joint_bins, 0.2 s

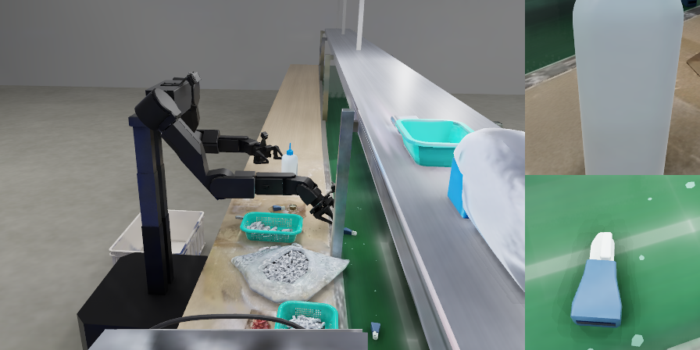R joints -41 1 6 -49 -5 -22 42, 671 -249 39, 70 -23 -67, -31 -95 0, 43. L joints -4 -34 3 93 35 -43 -9, 407 251 106, 72 -67 -14, -68 -73 1, 96. Camera 554 -1829 788, -9 93 -34, 100 10 0

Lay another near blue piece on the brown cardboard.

128 128 128 128 128 128 127 113 128 128 128 128 128 128 128 245
